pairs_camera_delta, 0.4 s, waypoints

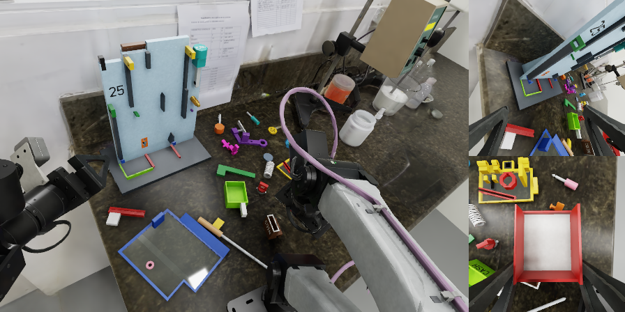R 160 124 594, 22 38 90, 63 65 -42, 68. L -278 30 503, 16 -43 89, 82 -44 -37, 90. Camera 597, 20 -64 -74

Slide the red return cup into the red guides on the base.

R: position x=-45 y=-60 z=-47 rotation rx=+7.1 ry=-22.4 rz=-23.9 grip=-41 | L: position x=+0 y=+0 z=+0
